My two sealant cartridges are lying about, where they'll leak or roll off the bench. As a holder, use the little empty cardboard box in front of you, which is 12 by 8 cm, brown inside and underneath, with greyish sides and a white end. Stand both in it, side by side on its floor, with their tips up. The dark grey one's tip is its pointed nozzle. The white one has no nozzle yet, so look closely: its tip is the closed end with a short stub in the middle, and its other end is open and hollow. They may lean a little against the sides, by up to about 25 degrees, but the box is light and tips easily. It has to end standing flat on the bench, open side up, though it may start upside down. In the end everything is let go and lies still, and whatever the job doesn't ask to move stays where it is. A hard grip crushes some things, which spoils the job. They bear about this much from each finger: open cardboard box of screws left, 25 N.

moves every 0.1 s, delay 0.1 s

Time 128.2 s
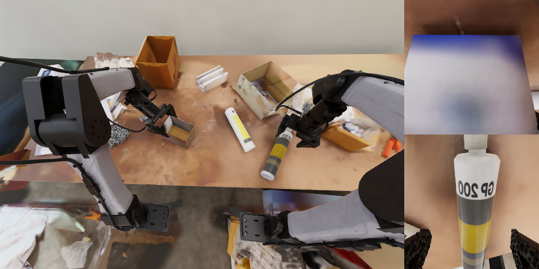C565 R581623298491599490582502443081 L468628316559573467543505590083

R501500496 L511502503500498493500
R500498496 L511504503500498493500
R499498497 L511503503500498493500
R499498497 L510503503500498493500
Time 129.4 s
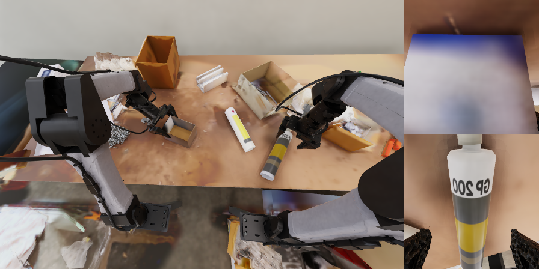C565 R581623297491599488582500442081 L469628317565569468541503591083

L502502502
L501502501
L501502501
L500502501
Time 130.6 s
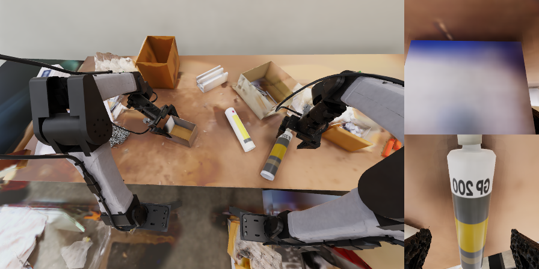C565 R581623297491599488582500442081 L470632318564570469542502591093

L499488497
L499486496
L499486496
R500513499 L487481501
R500526498 L476477506
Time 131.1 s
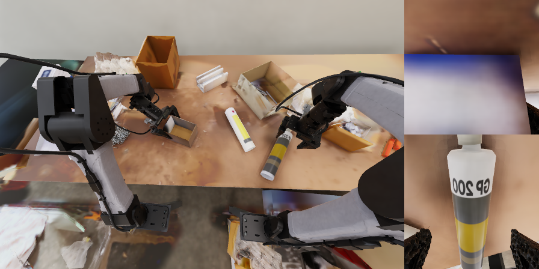C565 R581623297491599488582500442081 L470632318564570468543503590093

R500534497 L465474511
R499537498 L459479509499499500500
R500533501 L459486493496496502500
R501529503503500499500 L461490480494493504500
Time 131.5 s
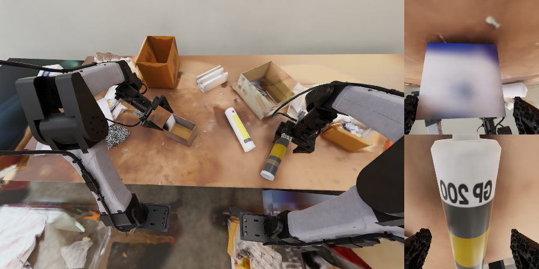C565 R580632294490598485582500442081 L458623325565572475538497592093

R501524504503500499500 L469492476494493505500
R501517504 L469486474497491507500
R500512503 L469479474501489508500
R500509502 L469478475502487509500
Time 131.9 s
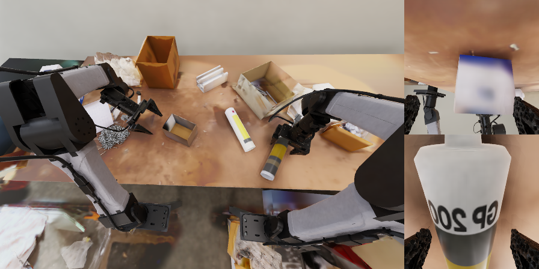C565 R581636295491599487582500442081 L449621317564574477530503595093

R500508500 L475485484502489508500
R500508499 L478491489502491508500
R500508499 L481496491501492507500
R499507499 L482497491501492507500
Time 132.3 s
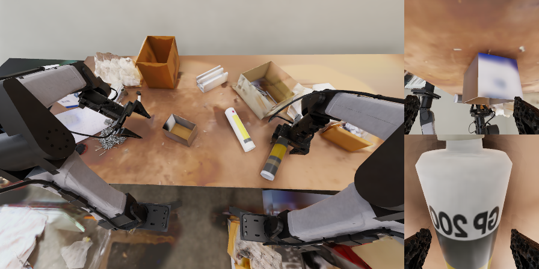C565 R581637295491599488582500442081 L442617312561577483521504598093

R500504501 L481495493503492506500
R500502501 L483495495503493506500
L486496497503494506500
L488497497503494505500
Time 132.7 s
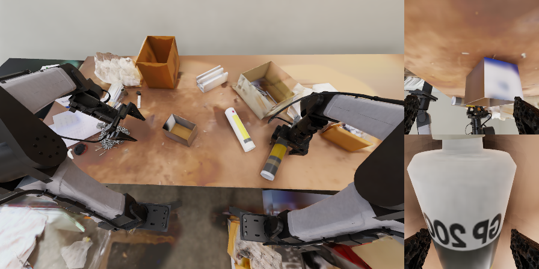C565 R581638295491599488582500442081 L438615309559580488515505599093

L488497497503495505500
L487497497503494505500
L488497498503495505500
R499500499499500500460 L491498499502496504500
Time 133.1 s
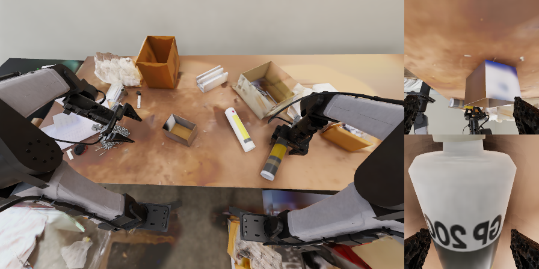C565 R581638295492599488582500442081 L435614308558581490511504599093

R499500499499500500460 L493499501502497504500
R500500499499500500460 L494499502502498503500
R500500499500500500460 L494499502502498503500
R500500499500500500460 L495499502502498503500
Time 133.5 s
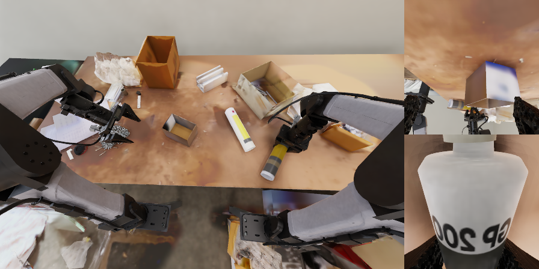C565 R581638295491599488582500442046 L435614308557581490510504599093

R500500499500500500460 L495499502502498503500
L495499502503498502500
L496499501502498502500
L498500500
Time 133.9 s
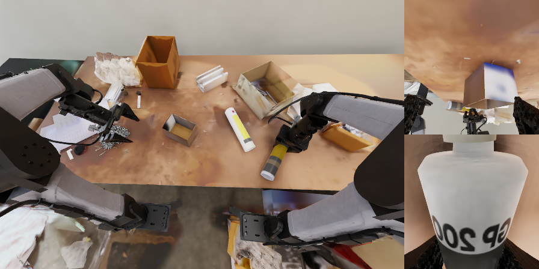C565 R581638295491599488582500442046 L434614308556583493508503600093

hold
hold
hold
hold
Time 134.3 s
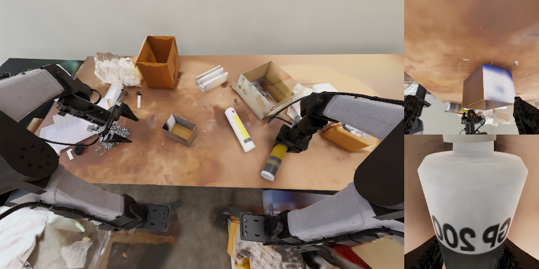C565 R581638295491599488582500442046 L433614308555583494508503600093

hold
R499485500
R498470500
R490459502506497499490
R481448504511495499490
R471443508518492498490
R464446507521491498490
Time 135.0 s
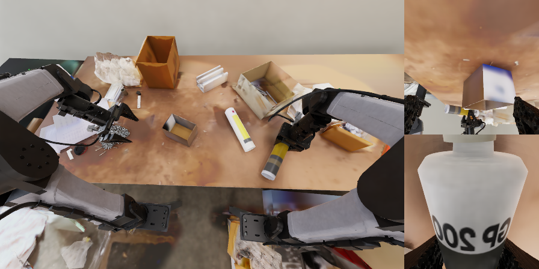C565 R578629297494600496584503446046 L433614308555583494508503600093

R460454505521490499490
R459459509523490499490
R459459517527490500490
R459457522530490500490
